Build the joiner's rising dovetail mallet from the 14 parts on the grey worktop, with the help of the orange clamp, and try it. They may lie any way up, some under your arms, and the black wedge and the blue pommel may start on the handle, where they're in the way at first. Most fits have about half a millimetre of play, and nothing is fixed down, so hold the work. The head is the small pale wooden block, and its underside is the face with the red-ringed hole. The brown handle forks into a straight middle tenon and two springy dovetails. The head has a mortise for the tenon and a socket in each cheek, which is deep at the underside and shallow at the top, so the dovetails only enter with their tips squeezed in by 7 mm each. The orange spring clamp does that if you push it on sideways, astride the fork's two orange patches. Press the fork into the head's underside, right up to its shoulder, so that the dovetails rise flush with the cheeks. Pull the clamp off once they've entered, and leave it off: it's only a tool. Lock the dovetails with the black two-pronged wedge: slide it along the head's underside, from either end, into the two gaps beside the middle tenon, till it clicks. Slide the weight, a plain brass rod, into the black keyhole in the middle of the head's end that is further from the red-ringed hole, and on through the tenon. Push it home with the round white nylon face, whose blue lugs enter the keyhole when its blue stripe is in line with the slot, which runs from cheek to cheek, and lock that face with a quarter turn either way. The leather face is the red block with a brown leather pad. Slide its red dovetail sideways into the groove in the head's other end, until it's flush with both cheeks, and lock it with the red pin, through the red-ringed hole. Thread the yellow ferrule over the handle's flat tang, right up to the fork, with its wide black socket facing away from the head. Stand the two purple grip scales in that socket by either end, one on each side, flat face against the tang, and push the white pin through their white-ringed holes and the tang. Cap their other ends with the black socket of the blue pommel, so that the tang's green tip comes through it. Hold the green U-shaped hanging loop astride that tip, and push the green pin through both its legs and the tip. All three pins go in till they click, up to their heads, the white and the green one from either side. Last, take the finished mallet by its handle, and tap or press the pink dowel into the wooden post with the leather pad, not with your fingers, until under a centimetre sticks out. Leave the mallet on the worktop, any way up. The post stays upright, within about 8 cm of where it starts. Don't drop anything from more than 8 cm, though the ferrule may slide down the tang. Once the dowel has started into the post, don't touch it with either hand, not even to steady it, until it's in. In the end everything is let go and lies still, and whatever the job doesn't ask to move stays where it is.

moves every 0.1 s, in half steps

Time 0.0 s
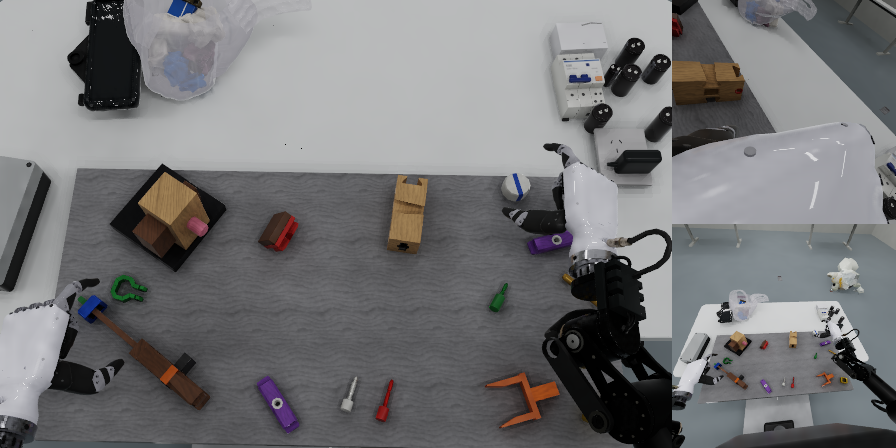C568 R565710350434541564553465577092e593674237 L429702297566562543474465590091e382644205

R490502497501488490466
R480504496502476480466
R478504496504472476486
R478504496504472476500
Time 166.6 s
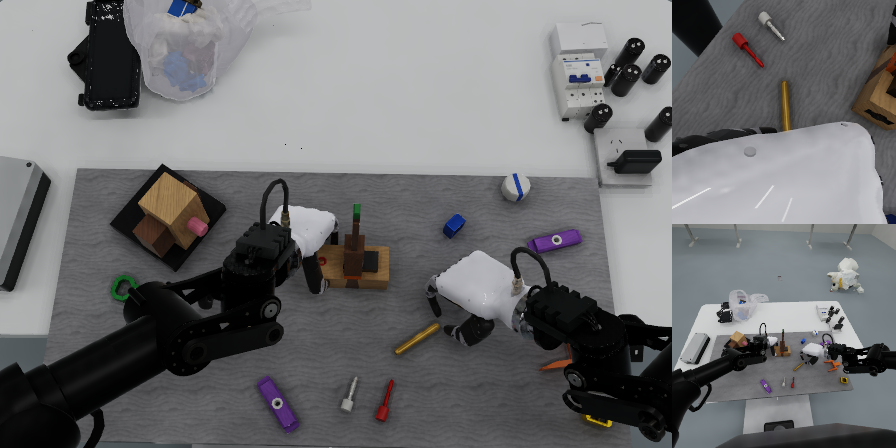C568 R536726304447579470451500587016e600633259 L496727325547585478519515597052e430656268

R513506505497506510500
R507502505499504506500
R502500504
hold
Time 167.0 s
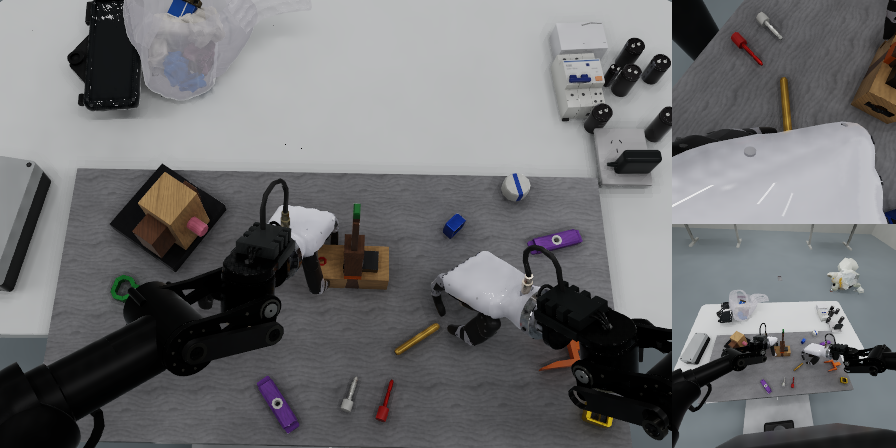C568 R537726305443577470453500588016e601634258 L496727325547585478519515597052e430656268

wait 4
R494514499500496500500
R490526497500494500500
R485530493500494500500
R489526495
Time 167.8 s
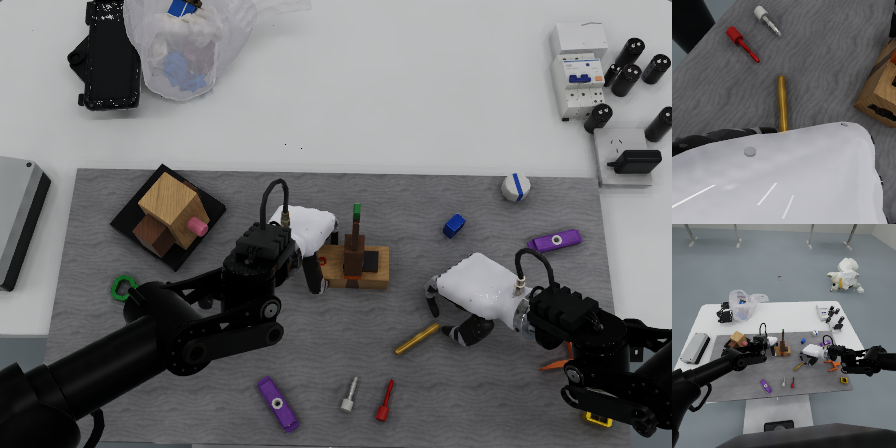C568 R535730305444577469451499587016e599637259 L496727325547585478519515597052e430656268

R491522495500496500500
R493518495
R493516495
R495514494
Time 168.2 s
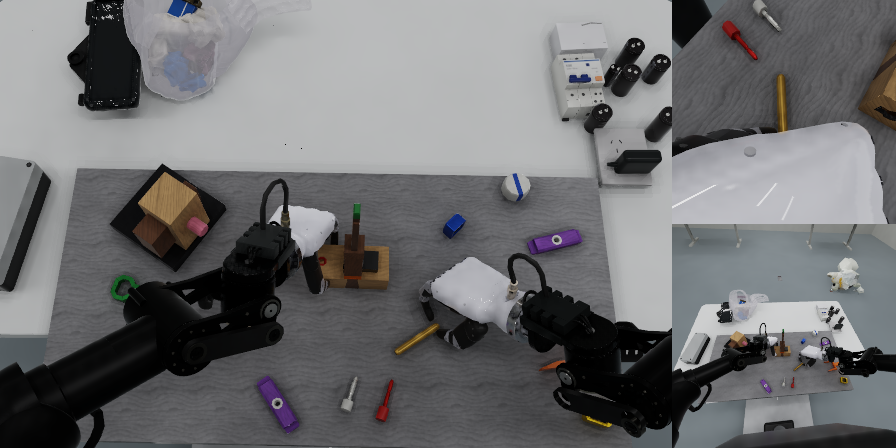C568 R534733305444577469450499587016e598639260 L496727325547585478519515597052e430656268

R495512494
R498508496500498498494
R500506496500498498494
R500504498
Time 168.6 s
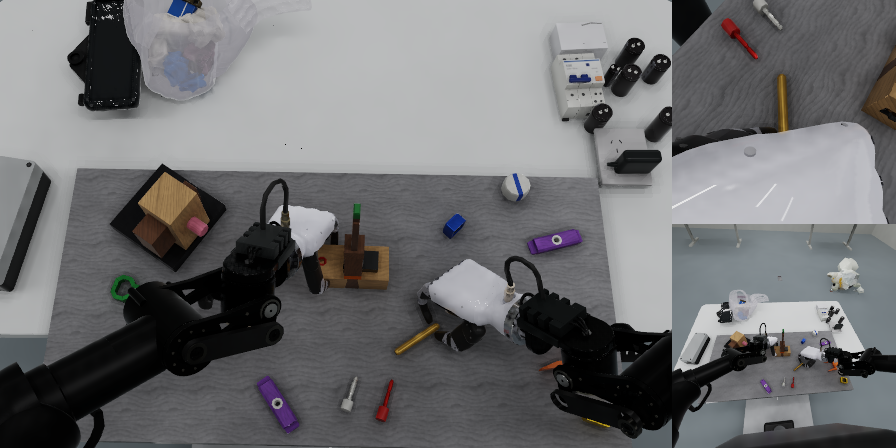C568 R533734304444577469450499586015e597640260 L496727325547585478519515597052e430656268

hold
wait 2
R500506498
R500508498
R500506498500500500488
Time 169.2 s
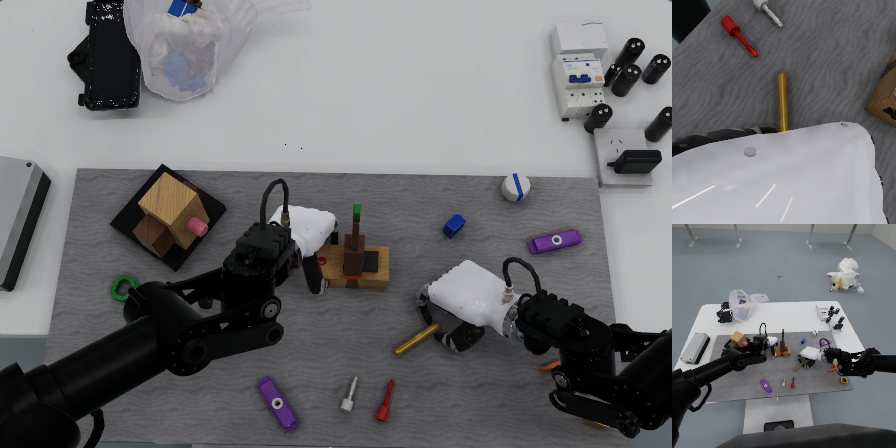C568 R533735304445577468449499586012e597641261 L496727325547585478519515597052e430656268

R500504500500500500488
R500502500500500500494
R500502498500500500494
R500502498500500500494
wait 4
R502476498
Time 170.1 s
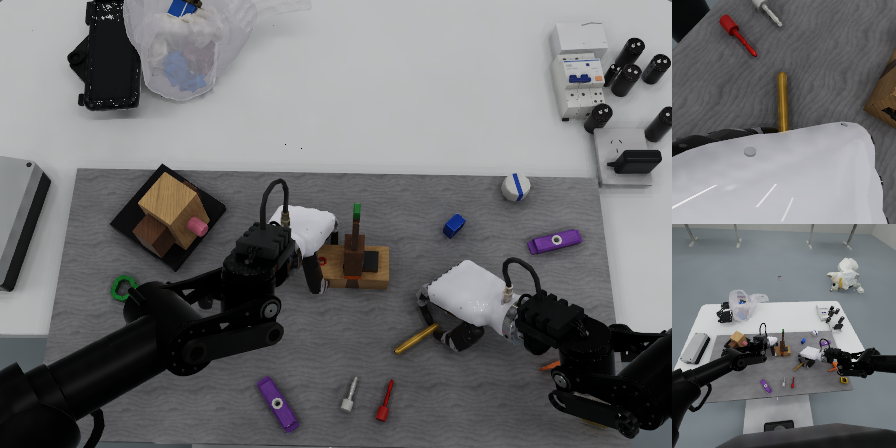C568 R533735304445577468449499586010e597640260 L496727325547585478519515597052e430656268

R502448498
R508442519502512502494
R515454537504524504494
R518474541506530501494
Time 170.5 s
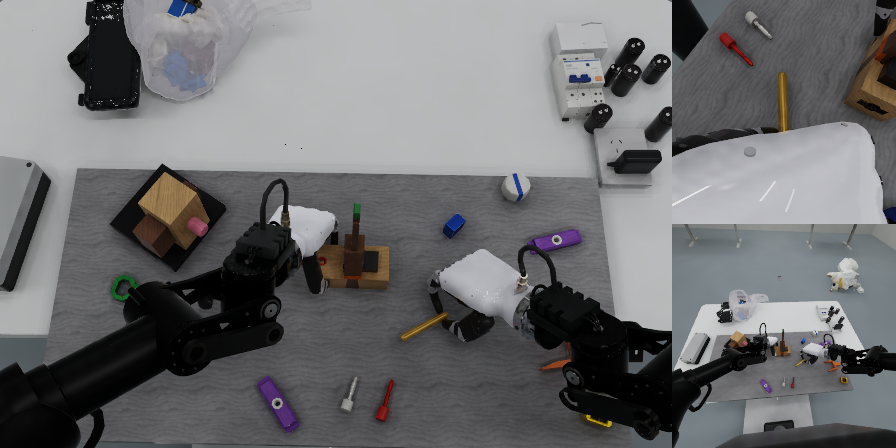C568 R536727308442577475459498591010e600636259 L496727325547585478519515597052e430656268

R518488543506534501494
R518496541506534503494
R516500541506532503494
R512504541506532503494
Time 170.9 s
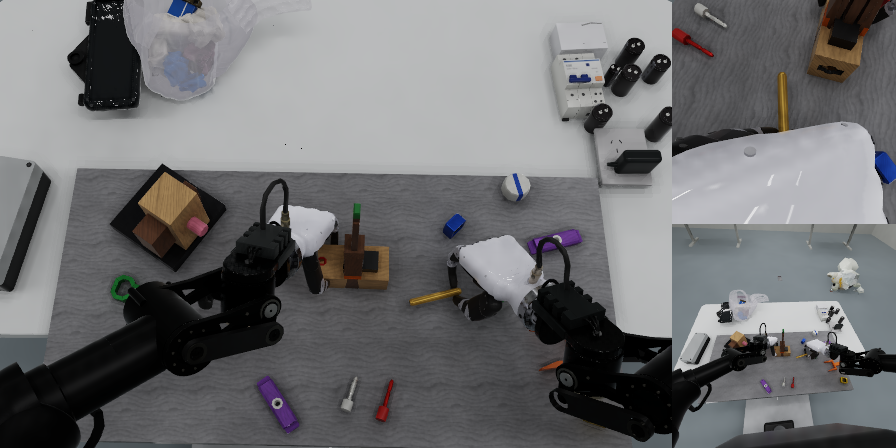C568 R541727316437578494483494598010e600638259 L496727325547585478519515597052e430656268

R512504541506532503494
R504502524502520502494
R496504520502516502494
R492506525504518502494
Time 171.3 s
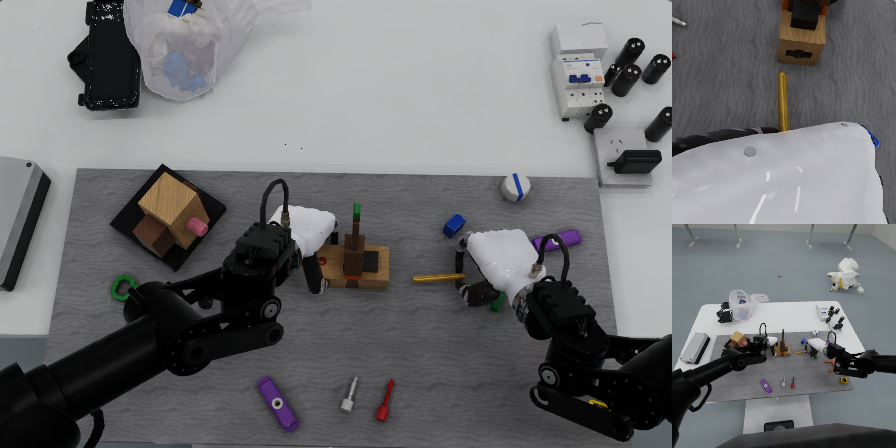C568 R542728321437577506499491600010e598641260 L496727325547585478519515597052e430656268

R490508525504518502494
R491504515502510502494
R487502507
R486502505
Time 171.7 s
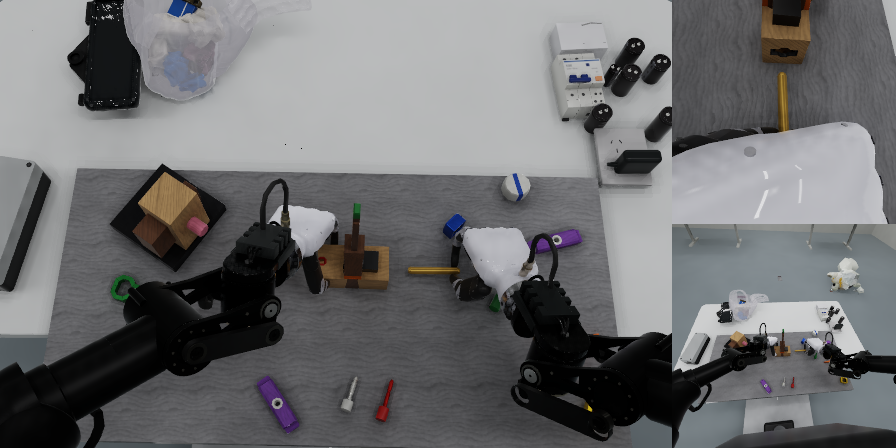C568 R540730324437577511505490599010e595643262 L496727325547585478519515597052e430656268

R484502503
R484504503
R484504503
R486502505
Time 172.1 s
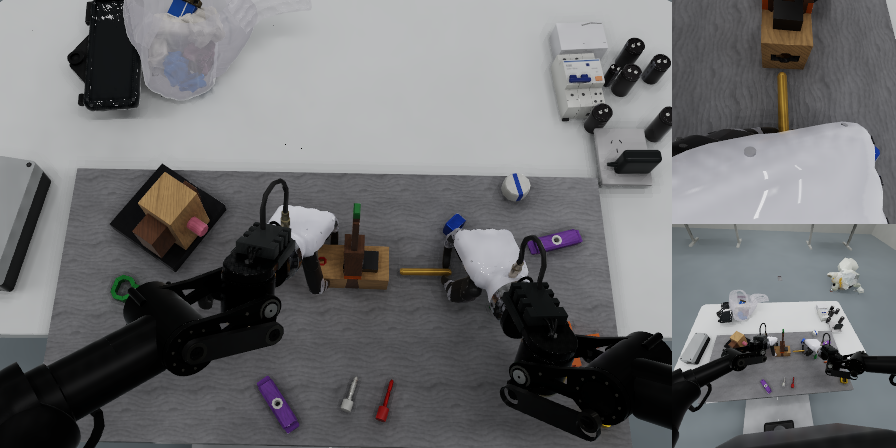C568 R538732324437577511505490599010e593645263 L496727325547585478519515597052e430656268

R492498505
R494496505
R496496504
R496496504
R498496502
R498496502
R498496502
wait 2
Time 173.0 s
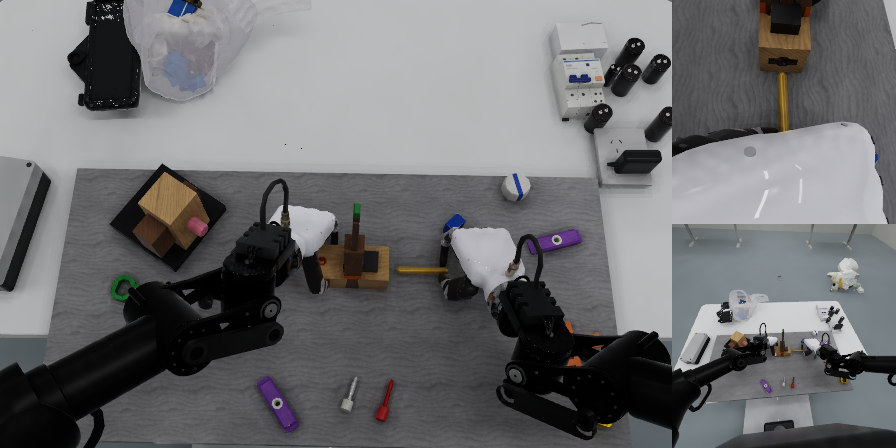C568 R537731324437577511506490599009e592645263 L496727325547585478519515597052e430656268

hold
R484498501500502500494
R468498501500504502494
R460500500
R464500499500502500494
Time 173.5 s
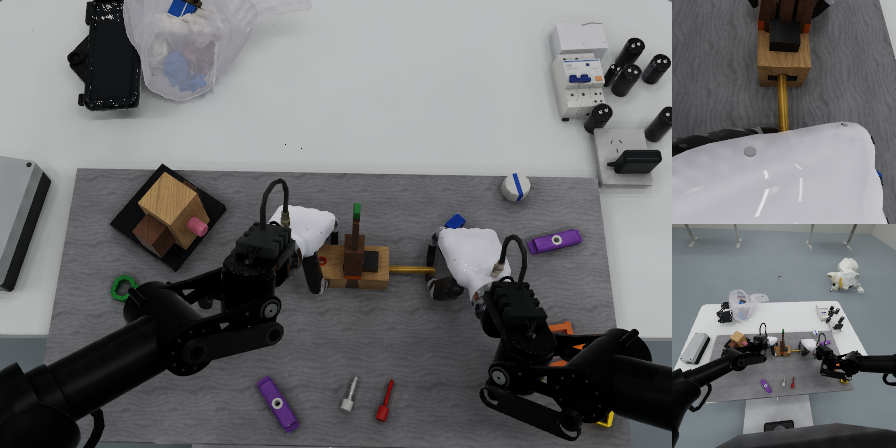C568 R532731324437576513508490599009e589647264 L496727325547585478519515597052e430656268

R472500501
R474500500
R476500502
R472500501
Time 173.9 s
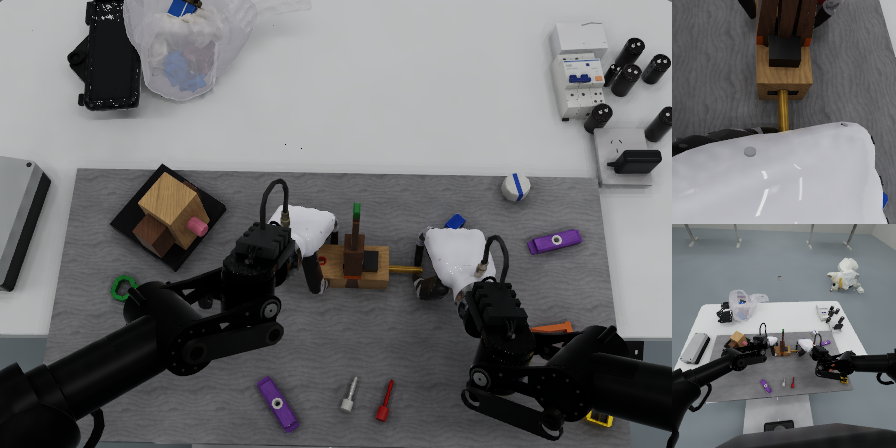C568 R527731324437577513509490599009e586648266 L496727325547585478519515597052e430656268

R472498501
R478500500
R480500500
R482500500e481492512
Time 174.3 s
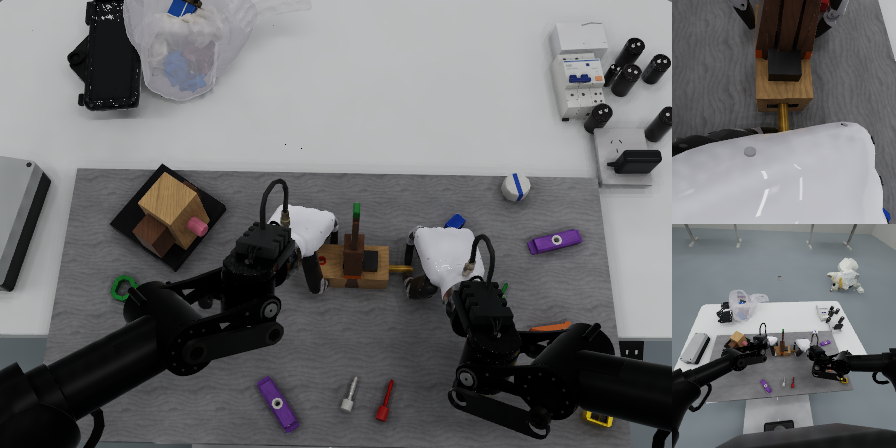C568 R524731325438577514509490599009e583648267 L496727325547585478519515597052e430656268

R476498500e479490512
R472498499
R474498496
R475498494 L506500497
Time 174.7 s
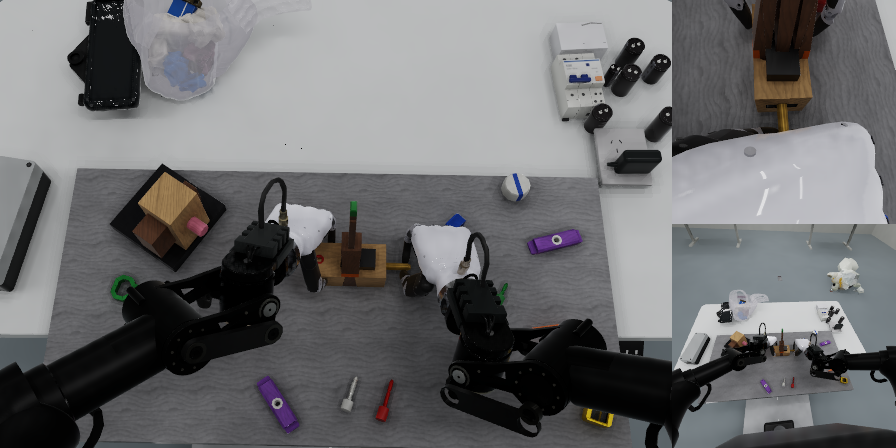C568 R524731326438577515511490599009e581647269 L495727326547586479518515597052e430656268

R477498494500494504494 L506500495
R477498494500494504494 L506500495
R477498494500494504494 L506500495
R479498492500494504494 L508500495
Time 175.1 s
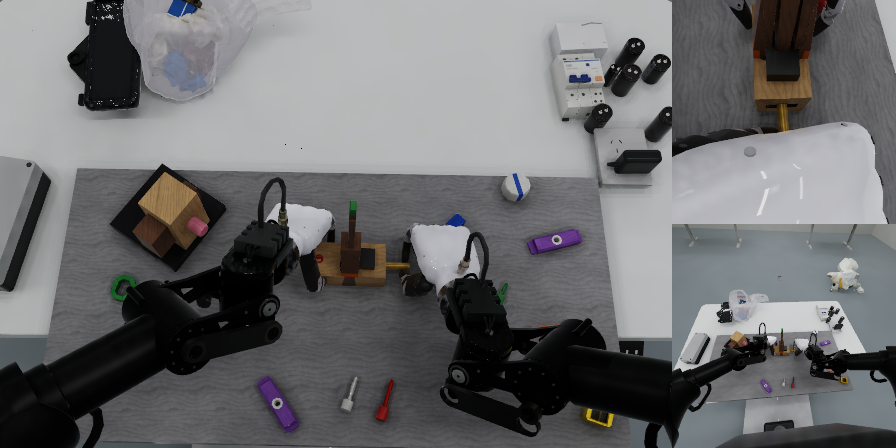C568 R523731326438577515511490599009e581647269 L495727326547586479518515597052e430656268

R479498492500494502494 L508500495
R479498492 L508500495
R479498492500494502494 L508500495
R479498492500494504494 L508500495
R479498492500494504494 L508500495
R479498492 L508500495
R479498492 L508500495
R479498492 L508500495
R483480492500494502515 L508500495
R489464491500494502515 L508500495
R510468495500496502510 L506500495
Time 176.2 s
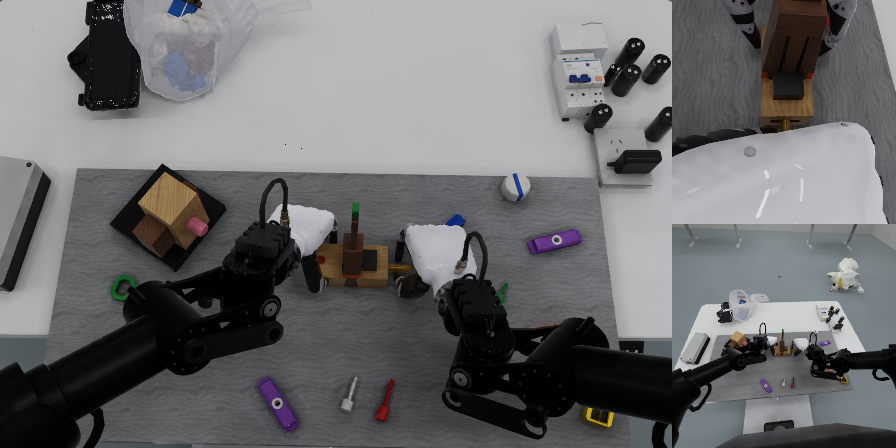C568 R522727325437576513508490599015e582645269 L496727326547586478519515597052e430656268

R534482501
R534492499
R518496498
R516498499e502482502
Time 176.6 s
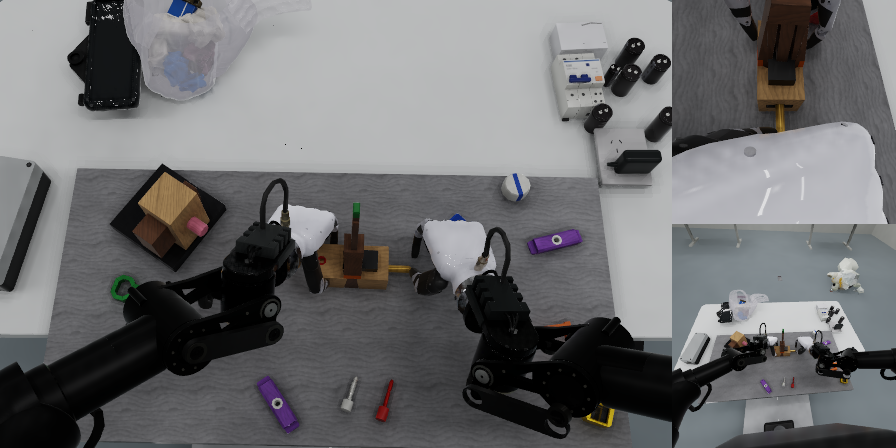C568 R527725325436576513509490599015e586642267 L496727325547585478519515597052e430656268

R516498497e502480504
R518494500
R516496499
R516498499
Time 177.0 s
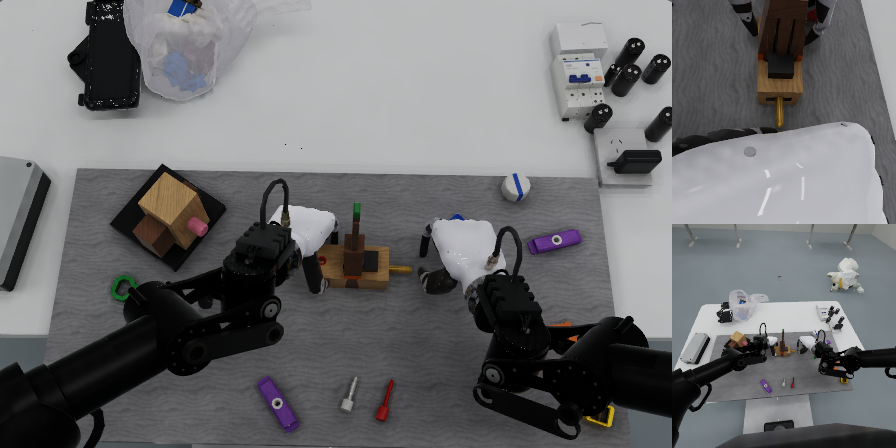C568 R529724325436576514508489599015e588639267 L496727325547585478519515597052e430656268

R516498497
R514500497
R508502499
R504502498
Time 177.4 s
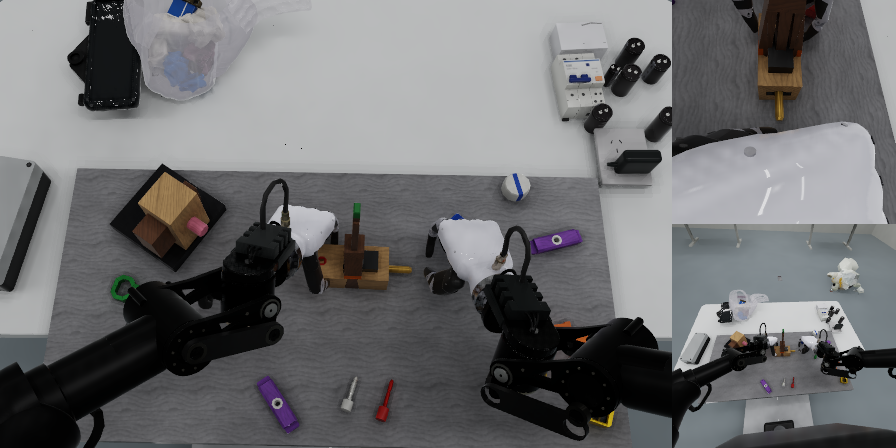C568 R531723325436576514508489599015e589638267 L496727325547585478519515597052e430656268

hold
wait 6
R494498501495498509500
R488496501492498517500
R490496505494500519500
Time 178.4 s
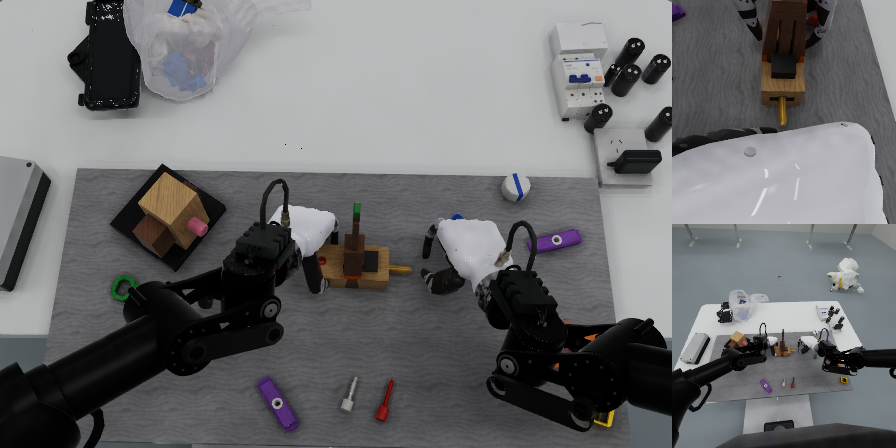C568 R530723324431572509507494600015e591639266 L496727325547585478519515597052e430656268

R490498503494498517500
R490496501492498519500
R490494503494498519500
R496498502497500510500
